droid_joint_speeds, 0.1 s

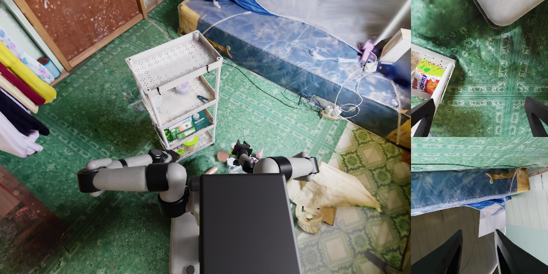R joints -39 50 -102 -98 -115 52 -53, 406 -165 330, 91 -7 -41, 15 97 18, 33. L joints -57 82 -94 -129 -33 14 -51, 245 241 358, 1 3 -100, -83 55 1, 89. Camera -161 43 1494, 46 0 -89, 0 -100 0

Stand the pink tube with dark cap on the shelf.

[0.17, -0.05, 0.09, 0.18, 0.08, 0.04, 0.02, 0.64, 0.00, 0.00, 0.00, 0.00, 0.00, 0.00, 0.00, 0.01]
